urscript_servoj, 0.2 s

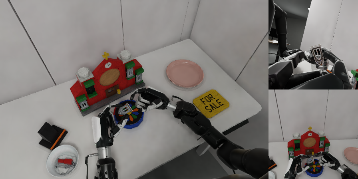R joints -13 -13 12 18 35 -7 37, 437 -53 168, -34 87 36, 94 26 24, 45, tips -10 117 178, -8 184 179, -9 118 108, -35 125 113, -59 129 105. L joints -5 13 -30 -6 5 -2 15, 442 8 155, 20 -98 -2, 86 16 48, 30, tips 8 123 181, 8 176 179, 12 122 112, 39 125 116, 64 129 106. Camera 92 140 789, 53 -28 -80, -46 -89 0
servoj([-0.2247, -0.2331, 0.2146, 0.3108, 0.6179, -0.1169, 0.6398]) # right
rq_move(144) # right
set_thumb([-0.010, 0.117, 0.178]) # right
set_index([-0.008, 0.184, 0.179]) # right
set_middle([-0.009, 0.118, 0.108]) # right
set_ring([-0.035, 0.125, 0.113]) # right
set_little([-0.059, 0.129, 0.105]) # right
servoj([-0.0829, 0.2224, -0.5318, -0.1035, 0.0888, -0.0411, 0.2644]) # left
rq_move(181) # left
set_thumb([0.008, 0.123, 0.181]) # left
set_index([0.008, 0.176, 0.179]) # left
set_middle([0.012, 0.122, 0.112]) # left
set_ring([0.039, 0.125, 0.116]) # left
set_little([0.064, 0.129, 0.106]) # left

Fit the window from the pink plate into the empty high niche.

rq_move(125) # right
set_thumb([-0.009, 0.118, 0.178]) # right
servoj([-0.1474, 0.2945, -0.5458, -0.0751, 0.1819, -0.0649, 0.2387]) # left
rq_move(230) # left
